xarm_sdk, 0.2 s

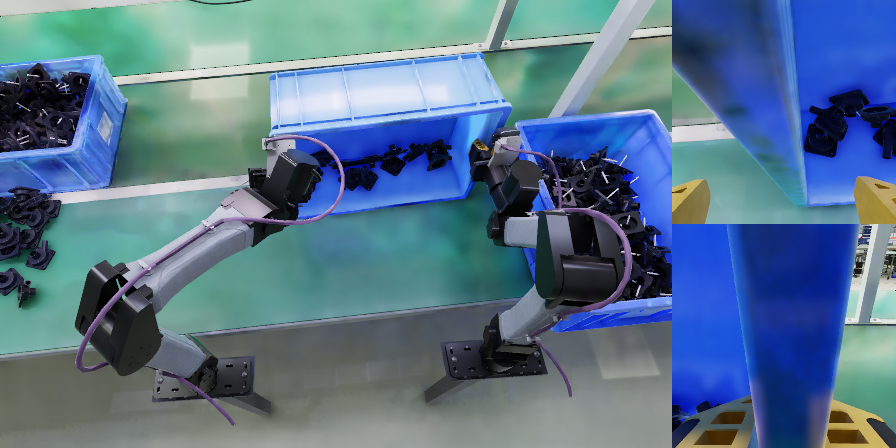R 440 -339 195, 100 7 -5, 7 -100 0, 16. L 366 117 233, 84 9 -53, 4 -99 -11, 70. Camera -151 18 938, 48 -1 -88, -6 -100 -2
right.set_servo_cartesian([440.2, -338.7, 194.7, 177.8, -87.1, 6.4])
right.set_gripper_position(146)
left.set_servo_cartesian([366.1, 116.8, 232.8, -168.8, -57.1, -7.3])
left.set_gripper_position(636)

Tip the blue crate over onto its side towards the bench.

right.set_servo_cartesian([431.6, -335.2, 189.5, 176.1, -87.0, 9.2])
right.set_gripper_position(0)
left.set_servo_cartesian([369.2, 119.1, 265.8, -178.3, -62.4, 2.3])
left.set_gripper_position(638)
